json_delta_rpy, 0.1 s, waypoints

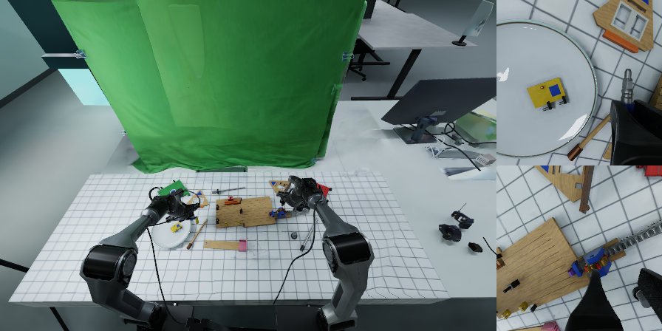R 396 -203 105, 20 10 -98, -38 -91 -17, 45. L 355 235 77, 26 -13 -96, 37 -90 23, 15. Camera -58 -43 899, 65 2 -76, 2 -100 -1

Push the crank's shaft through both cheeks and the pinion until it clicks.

{"right": {"position": {"x": -1.8, "y": -7.4, "z": -5.1}, "rotation": {"roll": 1.9, "pitch": 3.5, "yaw": -5.6}}, "left": {"position": {"x": 16.6, "y": -33.3, "z": 8.2}, "rotation": {"roll": -0.1, "pitch": -0.9, "yaw": 1.3}, "grip": 0.00}}
